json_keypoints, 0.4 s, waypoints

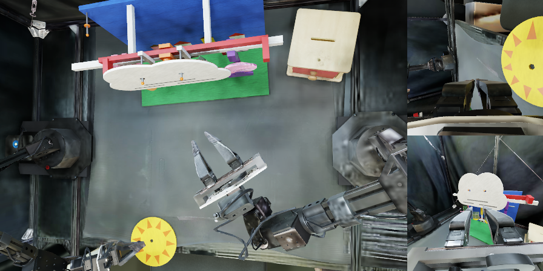R 17 -77 326, 82 54 17, 55 -83 0, 24. L -269 149 107, 21 -89 -41, -5 41 -91, 0. Camera 1 -209 875, 5 23 -97, 1 -97 -23
{"right": {"points": [-81.9, -142.1, 305.7, 4.3, -58.2, 326.5, 28.8, -95.2, 326.3]}, "left": {"points": [-294.0, 255.0, 156.8, -269.2, 152.7, 98.3, -268.2, 144.5, 116.5]}}

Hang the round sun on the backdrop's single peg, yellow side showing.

{"right": {"points": [-82.2, -141.5, 305.8, 4.8, -58.5, 326.6, 29.1, -95.6, 326.1]}, "left": {"points": [-317.5, 259.8, 128.5, -286.0, 145.2, 108.5, -285.8, 143.6, 129.2]}}
